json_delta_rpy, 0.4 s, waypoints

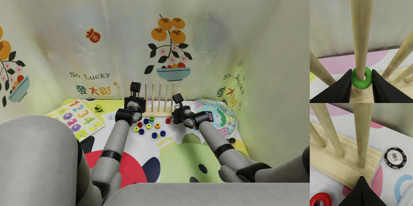R 618 -51 23, 67 36 -65, 47 -88 0, 0. L 642 139 102, 87 -14 -48, -17 -99 -1, 27. Base. Camera 67 60 667, 70 0 -71, 0 -100 1

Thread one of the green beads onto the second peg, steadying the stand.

{"right": {"position": {"x": 1.7, "y": 0.2, "z": 2.9}, "rotation": {"roll": -0.2, "pitch": 0.4, "yaw": 0.0}}, "left": {"position": {"x": -1.6, "y": 0.7, "z": -28.3}, "rotation": {"roll": -0.2, "pitch": 0.1, "yaw": 0.1}, "grip": 0.27}, "base": {"forward": 0.0, "left": 0.2, "turn_left": 0.0}}
